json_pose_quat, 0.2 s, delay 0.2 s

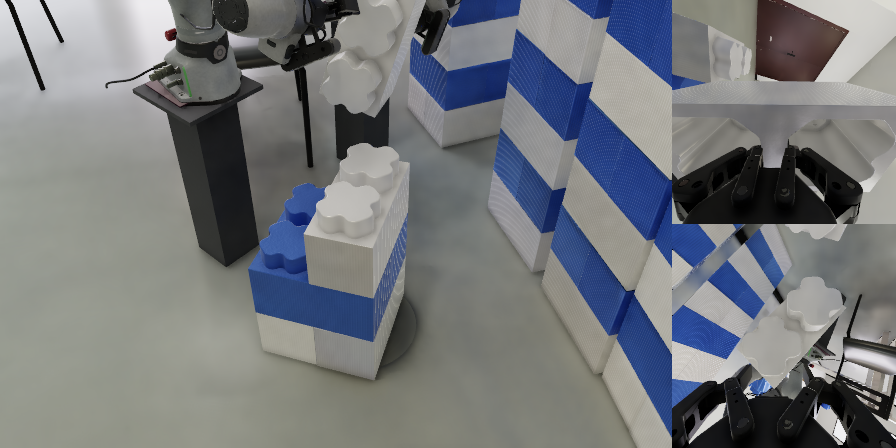R 328 -183 792, -18 90 -40, -81 -37 -46, 82. L 259 21 666, 12 -98 16, 21 19 96, 27. Camera 1208 -1091 1353, -53 52 -67, 72 69 -4
{"right": {"position": [0.328, -0.183, 0.792], "rotation": [0.446, -0.763, 0.344, 0.317], "gripper": 0.082}, "left": {"position": [0.259, 0.021, 0.666], "rotation": [0.762, 0.636, 0.117, -0.043], "gripper": 0.027}}

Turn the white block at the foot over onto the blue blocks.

{"right": {"position": [0.333, -0.178, 0.792], "rotation": [0.479, -0.757, 0.294, 0.333]}, "left": {"position": [0.243, 0.016, 0.692], "rotation": [0.799, 0.597, 0.048, -0.045], "gripper": 0.000}}
